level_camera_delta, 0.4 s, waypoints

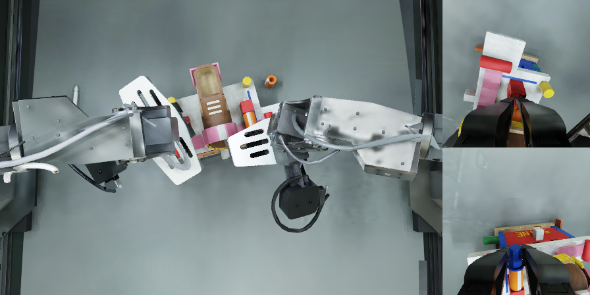R 57 592 47, -22 97 -6, -94 -23 -23, 12. L -67 567 80, 9 98 17, -52 -10 85, 0. Camera 714, -1 100 7, 100 1 0

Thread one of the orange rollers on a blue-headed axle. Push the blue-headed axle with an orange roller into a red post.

R499492534503506505488 L499521478497504504500
